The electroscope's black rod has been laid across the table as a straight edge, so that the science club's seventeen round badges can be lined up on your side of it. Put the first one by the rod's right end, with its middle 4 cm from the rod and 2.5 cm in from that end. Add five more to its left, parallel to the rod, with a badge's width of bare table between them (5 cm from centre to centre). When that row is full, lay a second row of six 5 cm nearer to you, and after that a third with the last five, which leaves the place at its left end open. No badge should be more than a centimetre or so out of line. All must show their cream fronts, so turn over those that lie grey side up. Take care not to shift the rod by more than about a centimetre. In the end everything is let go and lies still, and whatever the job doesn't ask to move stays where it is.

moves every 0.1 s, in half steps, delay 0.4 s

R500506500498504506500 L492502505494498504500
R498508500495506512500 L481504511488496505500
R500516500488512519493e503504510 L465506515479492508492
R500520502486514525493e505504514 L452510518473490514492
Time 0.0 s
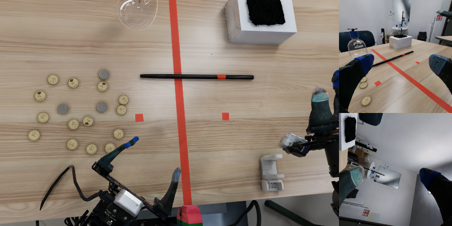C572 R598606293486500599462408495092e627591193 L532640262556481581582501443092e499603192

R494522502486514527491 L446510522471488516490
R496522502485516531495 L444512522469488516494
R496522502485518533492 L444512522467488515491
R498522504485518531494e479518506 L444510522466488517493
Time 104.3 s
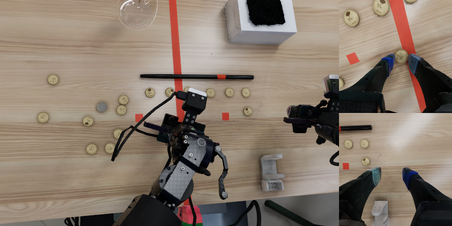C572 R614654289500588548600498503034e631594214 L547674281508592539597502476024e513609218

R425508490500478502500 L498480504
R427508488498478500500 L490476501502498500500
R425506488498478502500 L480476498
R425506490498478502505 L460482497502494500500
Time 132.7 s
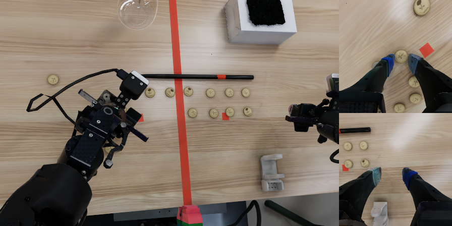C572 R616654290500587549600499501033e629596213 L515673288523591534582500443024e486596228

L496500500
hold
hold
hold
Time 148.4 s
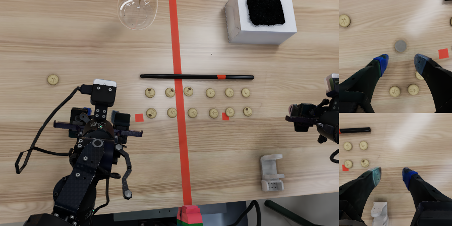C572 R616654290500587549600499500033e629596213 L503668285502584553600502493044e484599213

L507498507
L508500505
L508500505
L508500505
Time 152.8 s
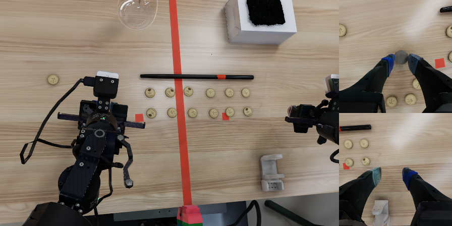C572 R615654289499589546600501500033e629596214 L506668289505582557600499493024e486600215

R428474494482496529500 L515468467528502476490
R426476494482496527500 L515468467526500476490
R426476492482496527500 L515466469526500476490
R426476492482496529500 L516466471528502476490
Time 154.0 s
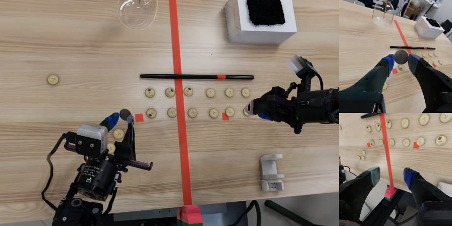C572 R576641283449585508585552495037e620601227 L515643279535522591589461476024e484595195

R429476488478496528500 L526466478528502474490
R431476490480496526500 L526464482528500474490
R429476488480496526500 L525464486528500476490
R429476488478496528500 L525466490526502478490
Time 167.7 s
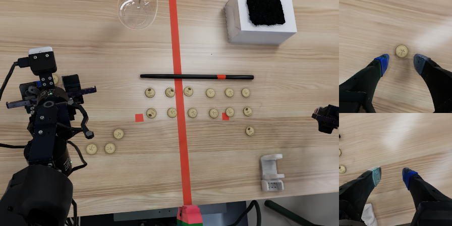C572 R633654288509588548599500483033e636589213 L476671301483580558596501526042e487597228

L504506498498500500470
L504506496498500500482
L502504496498500500490
L502482494498500500490
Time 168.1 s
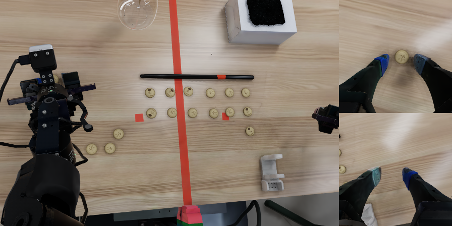C572 R633654288509587548599500483033e636589213 L476673304483579559596501527037e490598232

L502462494498500500490
L496470496
L483490491
L487502489
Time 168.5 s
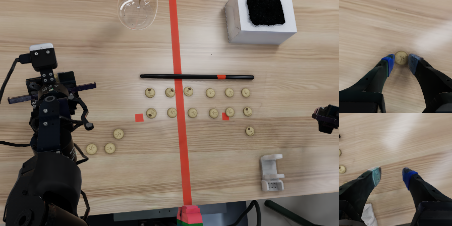C572 R633654288509587548599500483033e636589213 L477673304483579558596501526024e490598232

L491502491
L493502493
L493502493
L492500495
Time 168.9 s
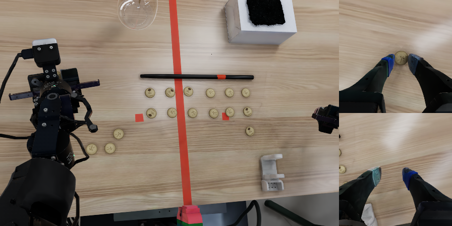C572 R633654288509587548599500483033e636589213 L478669305484579559597501525024e487597230

L492500495
L492500495
L492500495
L492500495
L492502495
L496502496
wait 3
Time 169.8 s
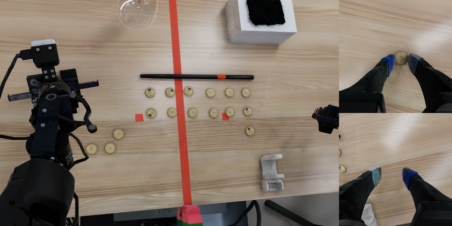C572 R633654288509587548599500483033e636589213 L477669304484579558597501526024e487597229

hold
L510498497500504500490
L525494494500508500490
L545494488500514500490
L558496483498518500490
L568502477498522500490
L572502478498522502490
L574502478498522502490
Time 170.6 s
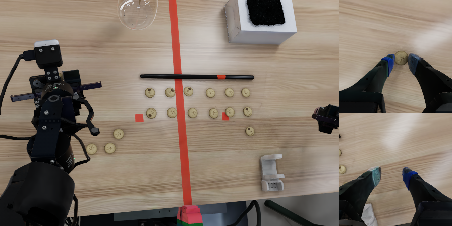C572 R633654288509587548599500483033e636589213 L480667304485579559597500523024e486597228

L576500478500524500490
L576500478500524500490
L576502478498522500490
L578502478498522500490
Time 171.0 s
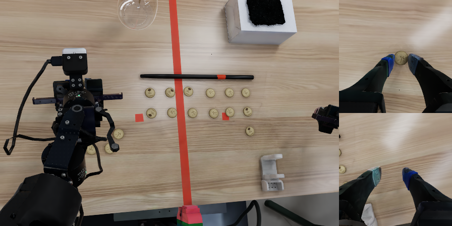C572 R633654288509587548599500483033e636589213 L493667300493580560599501511024e485597224

L580500480500524498490
L586502479500524498490
L584502481500524498490
L588500481500524498490
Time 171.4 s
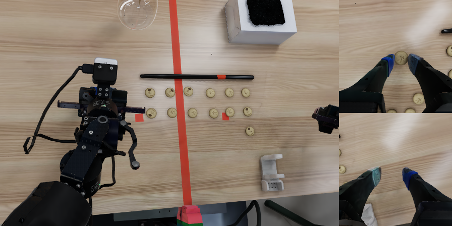C572 R633654288509587548599500483033e636589213 L505666297501580560600502496024e486598223

L586500481500524498490
L586498481500524498490
L586498483500524498490
L586498483500522498490
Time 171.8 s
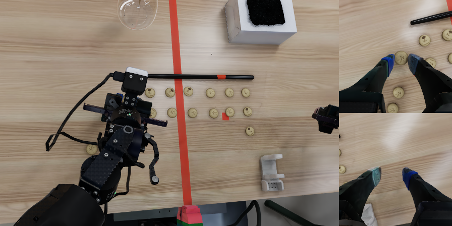C572 R633654288509587548599500483033e636589213 L519666293510580559598502482024e488599223

L587496487502522498490
L587494487502524498490
L585494487502524498490
L583496487502524498490
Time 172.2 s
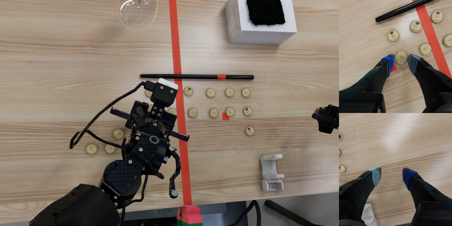C572 R633654288509587548599500483033e636589213 L534667288518581556595501467024e491601224

L585498485500524498490
L585498485500524498490e546514506
L585496485502524498490e548514504
L586498483502522498490
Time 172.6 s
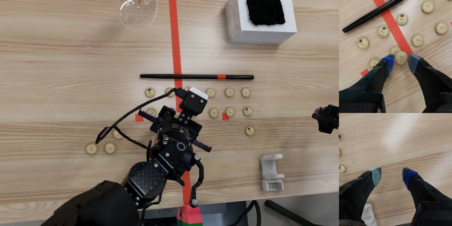C572 R633654288509587548599500483033e636589213 L548667285526580553589501454024e496603226

L586502477500524498490
L582504483500522498490
L577504492502520498490
L568508497502518498490
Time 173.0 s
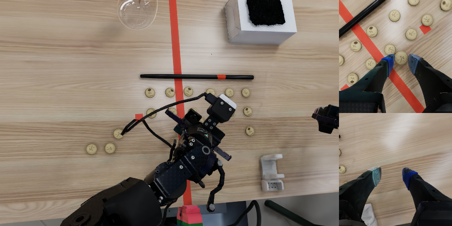C572 R633654288509587548599500483033e636589213 L562667282534580550581502442024e504605228

L560508499502514498490e554502502
L546510504502510498490e548502500
L538512503500506498490
L526512500
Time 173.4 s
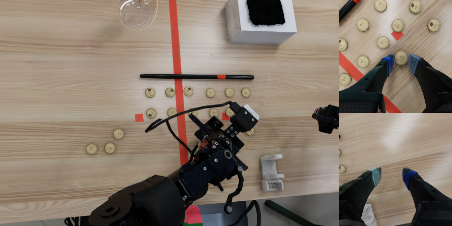C572 R633654288509587548599500483033e636589213 L575670278540581543573501432024e512606230

L520506504
L514500505
L508500503
L504500502
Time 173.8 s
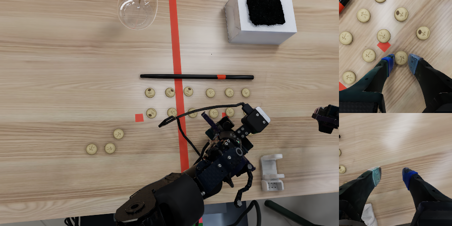C572 R633654288509587548599500483033e636589213 L582673279542581541569501427024e520606231

hold
L502500500500502500514
L502500500500500500511
L500490500500500500510
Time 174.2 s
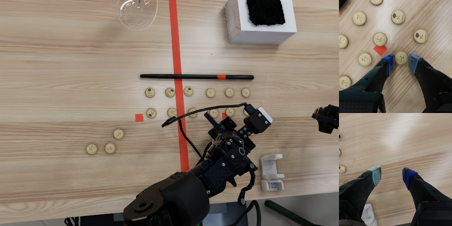C572 R633654288509587548598500483033e636589213 L584673279543580541569501427024e522606231

L500480500
L490474499
L474478498
L450486492500498502500
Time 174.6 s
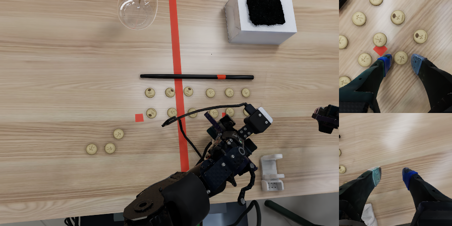C572 R633654288509587548598500483033e636589213 L584673279543580541568501427034e522606231

L437492487498496504500
L423498484498496506500
L419498481498496504500
L417500481498494504500e439496463
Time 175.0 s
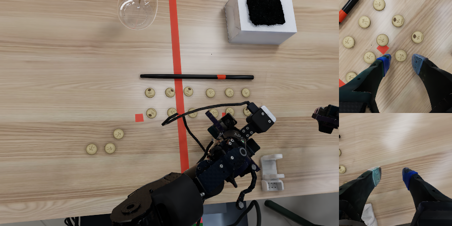C572 R633654288509587548598500483033e636589213 L582668278544580541568500427036e517606230

L415502481496494506500e441494463
L418502477496496504500
L419500479496496504500
L417500479498496506500
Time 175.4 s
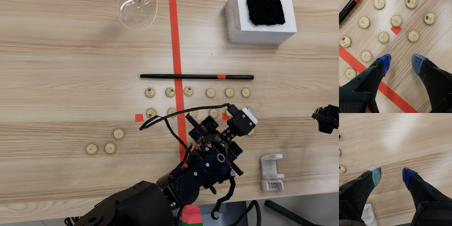C572 R633654288509587548598500483033e636589213 L569666276542581542570500429036e505606226

L419498479498496504500
L422498478496498504500
L419500479496496504500
L419498481
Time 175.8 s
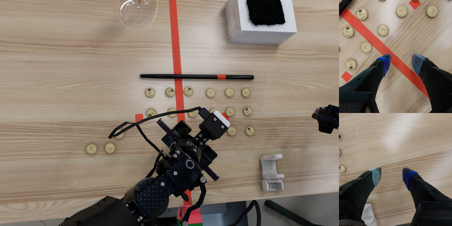C572 R633654288509587548598500483033e636589213 L554666272538583541573500432036e494604220

L419500479498496504500
L417500479498496506500
L419498479496496506500
L419498479496496506500
